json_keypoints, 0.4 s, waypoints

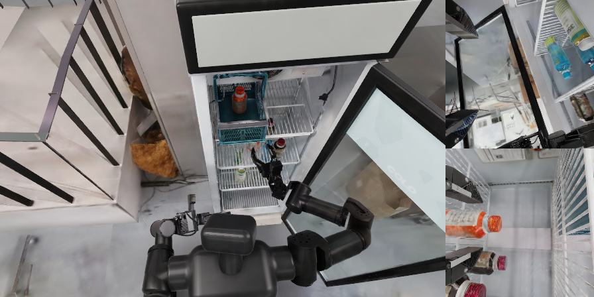R 558 -204 394, 98 18 -7, 18 -98 1, 70. L 287 -19 219, 18 -93 -32, -28 -36 89, 106. Camera -86 9 1480, 52 -2 -86, -8 -100 -3
{"right": {"points": [440.3, -225.3, 402.1, 549.9, -159.5, 393.6, 566.2, -247.7, 394.2]}, "left": {"points": [265.4, 92.2, 257.5, 269.5, -42.2, 274.7, 304.5, 3.6, 162.7]}}

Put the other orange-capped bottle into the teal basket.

{"right": {"points": [514.9, -209.5, 403.1, 625.1, -144.5, 394.7, 640.7, -233.4, 395.2]}}
